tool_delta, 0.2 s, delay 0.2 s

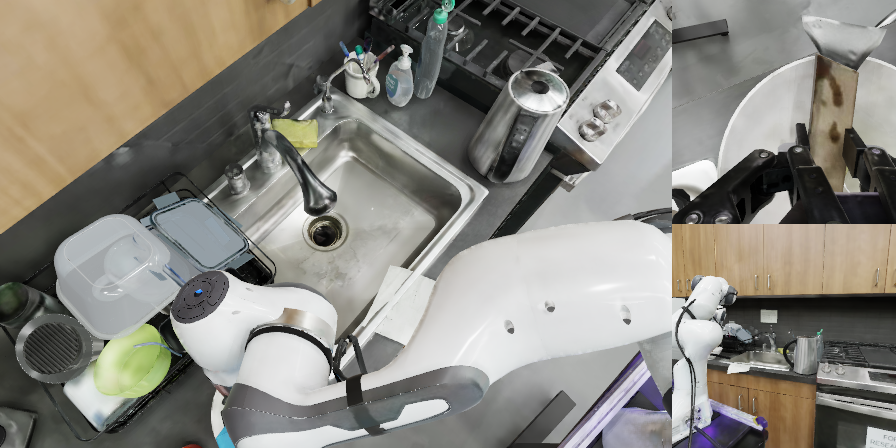R -87 768 31, 17 93 -32, -90 1 -44, 30. Camera 977, 1 89 45, 100 -1 0

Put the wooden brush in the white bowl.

R491512505498501502470
